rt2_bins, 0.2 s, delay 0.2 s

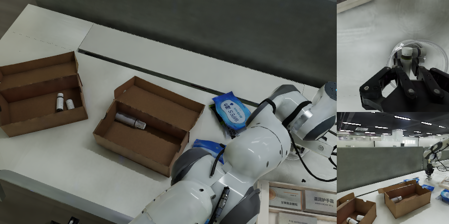R 686 -391 45, 0 1 -100, 13 99 1, 24. Camera -11 -160 1253, 47 17 -86, 34 -94 0

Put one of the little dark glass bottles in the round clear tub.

0 129 128 128 128 127 128 243
